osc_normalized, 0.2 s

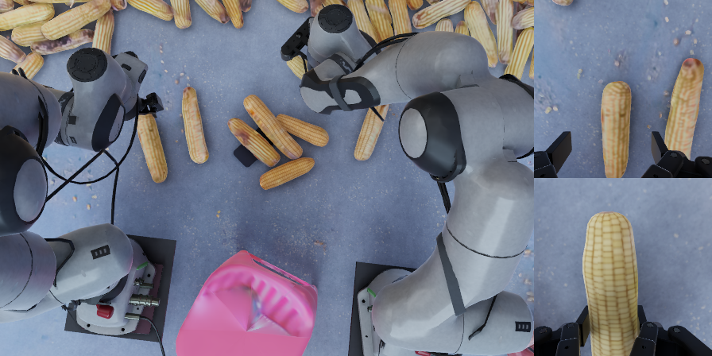R 535 -100 38, -2 0 -100, 82 -57 -1, 49. L 356 333 139, 0 1 -100, 41 -91 -1, 83. Camera 71 -16 1304, 15 2 -99, 11 -99 0

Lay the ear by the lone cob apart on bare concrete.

[0.000, 0.000, 0.000, 0.000, 0.000, 0.000, 0.79, 0.000, 0.000, 0.000, 0.000, 0.000, 0.000, -0.89]
